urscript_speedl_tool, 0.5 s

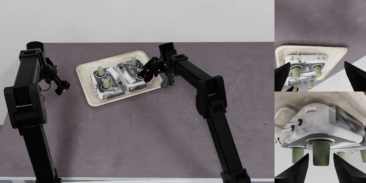R 22 902 969, -70 61 38, -48 1 -88, 41. L -310 836 844, 25 85 46, -63 -22 75, 92. Camera 979, 0 73 68, 100 0 0

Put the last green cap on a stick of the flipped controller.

speedl(in_tool([-0.018, 0.007, -0.080, 0.04, 0.02, 0.00]), a=5) # right
rq_move(121) # right
speedl(in_tool([0.000, 0.000, 0.000, 0.00, 0.00, 0.00]), a=5) # left
rq_move(1) # left
